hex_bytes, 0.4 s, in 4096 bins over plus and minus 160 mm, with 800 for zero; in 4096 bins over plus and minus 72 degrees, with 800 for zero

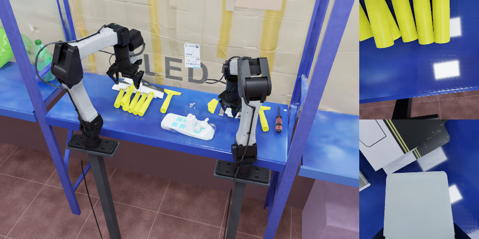R 220 919 1126, 4 100 9, 73 3 -69, 42. L -225 800 1176, 2 100 8, 92 1 -39, 98. Camera 979, 0 65 76, 100 0 0

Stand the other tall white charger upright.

7B17827EB87C580A7CBA5800800800800800800001
